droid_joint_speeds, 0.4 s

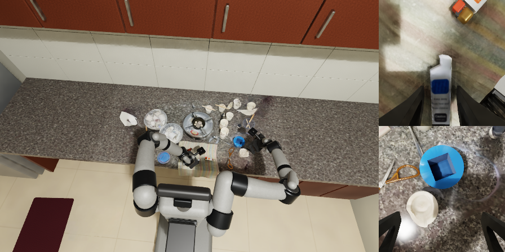R joints -29 79 -37 -96 37 21 -45, 452 -393 120, 34 37 -87, 74 -68 0, 89. L joints -78 5 -122 -85 106 10 16, 335 -28 22, 21 -27 -94, -79 -61 0, 36. Camera -149 -26 1298, 51 3 -86, 8 -100 1

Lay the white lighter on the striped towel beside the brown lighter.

[0.00, 0.00, 0.00, 0.00, 0.00, 0.00, 0.00, 0.00, -0.28, 0.11, 0.06, -0.27, 0.09, 0.05, 0.00, 0.34]
